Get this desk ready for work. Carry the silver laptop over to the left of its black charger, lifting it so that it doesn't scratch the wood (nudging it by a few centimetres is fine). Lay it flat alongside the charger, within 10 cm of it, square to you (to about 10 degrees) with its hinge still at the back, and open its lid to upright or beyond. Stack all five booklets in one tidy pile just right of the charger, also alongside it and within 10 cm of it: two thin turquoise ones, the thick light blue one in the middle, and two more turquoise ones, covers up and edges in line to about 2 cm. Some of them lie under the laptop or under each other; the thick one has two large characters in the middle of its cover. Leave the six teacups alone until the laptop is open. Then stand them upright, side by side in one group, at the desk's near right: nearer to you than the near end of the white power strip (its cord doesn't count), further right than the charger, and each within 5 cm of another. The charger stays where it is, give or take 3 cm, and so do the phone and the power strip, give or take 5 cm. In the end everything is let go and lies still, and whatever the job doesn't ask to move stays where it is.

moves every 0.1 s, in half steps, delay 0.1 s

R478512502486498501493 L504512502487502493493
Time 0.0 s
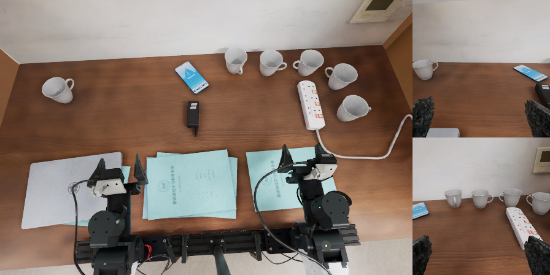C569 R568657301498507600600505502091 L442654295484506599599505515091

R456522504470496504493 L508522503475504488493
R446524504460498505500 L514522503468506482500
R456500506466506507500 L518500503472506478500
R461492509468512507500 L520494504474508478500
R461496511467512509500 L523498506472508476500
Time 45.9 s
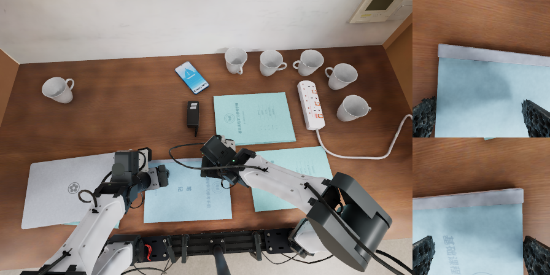C569 R509695293482597518597520491084 L459695291519592534597476510084

R447366536506488544500 L604404550515518467500
R466380551508486544500 L623412560515518465500
R472396556508482546500 L633426559509516465500
R470412549508480544500 L632440550505514465500
R474416546508476544500 L637438551507512465500
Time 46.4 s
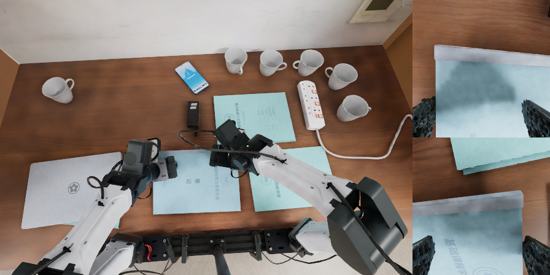C569 R519688301482596519597521487084 L469689299518591536597478507084

R476416546508476544500 L641434555507512463500
R457416534508476544500 L622434544507512463500
R450418532510476543500 L616434543509514463500
R457420538508474544500 L624432548509514463500
R474424548507476542500 L643430559509516463500
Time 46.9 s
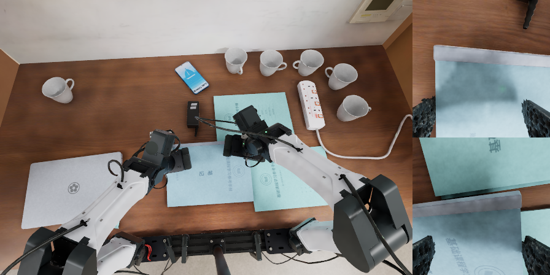C569 R529686308480596518597522488084 L479689305517592536597478510085

R457428542509476541500 L626430550509516463500
R448436532507476540500 L620430543509516465500
R459448535503476538500 L622432548507516467500
R510468553504484522500 L599454556504508480500
R530482554503490512500 L572472552503502488500
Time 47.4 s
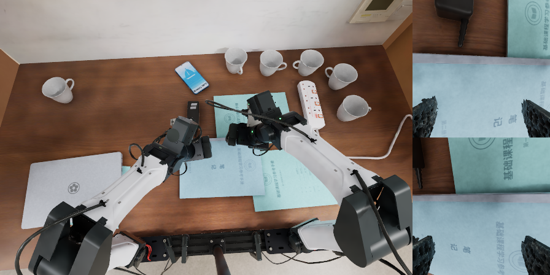C569 R529679316464592518593537495084 L499683314530588536594466503084

R535484557505490510500 L569472557503500492500
R535484565507488507500 L572468566505500492500
R531482562507490507500 L563468561505500494500
R531486564507490507500 L557474560504500496500
R534488570507490507500 L557476564
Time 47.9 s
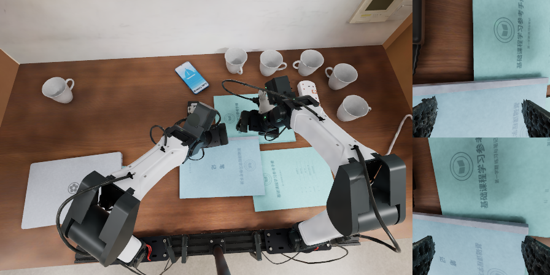C569 R538681326463591517592538496084 L511683323533588535593464502084

R527486562509492507500 L549476558506498496500
R529490564508492505500 L549478560506498496500
R530488570506492505500 L554480568
R525488564506494505500 L545478561506500498500
R529492566506494505500 L547480558
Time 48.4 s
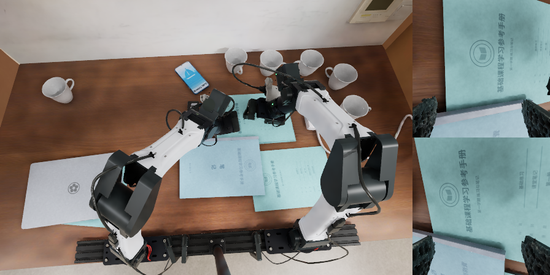C569 R546682338462591517592539498084 L521684334534587536593463503084

R532492570506494505500 L549480564
R525490564509494507500 L547478558506500498500
R527492558506494505500 L540482553
R522488552506494505500 L538480549
R523488556508494505500 L540478553506500496500
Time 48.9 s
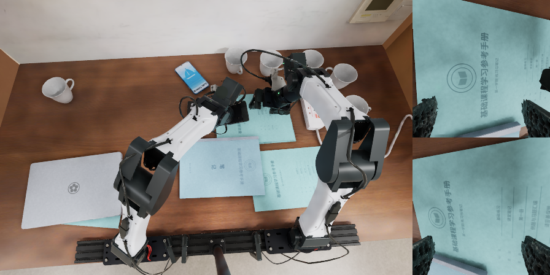C569 R551684349462591517592539499084 L529684344533588535593464503084

R522490546506496505500 L534480543506500496500
R517490539504496506500 L529480536
R513488533505496508500 L525480530
R511488531505496508500 L522480528
R510488527504496506500 L520480526
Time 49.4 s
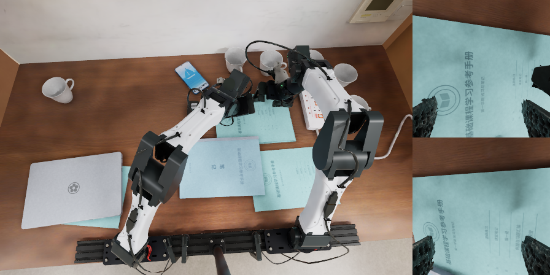C569 R555685355461591517592539500084 L534684350534587536593463503084

R510488527506496505500 L518482525
R510488525506498505500 L518482523
R512488525504498506500 L518482523
R510488521504498506500 L516482519
R505488518504498506500 L511482513
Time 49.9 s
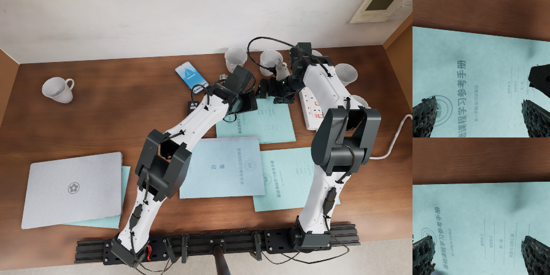C569 R556686358461591518592539500084 L536685353534587536593463503084

R503486512504498506500 L507480509
R503486512504498506500 L507480509
R503486512504498506500 L507480509
R503486512504498506500 L507480509
R503488508502498506500 L507484507
R500494504 L502492504
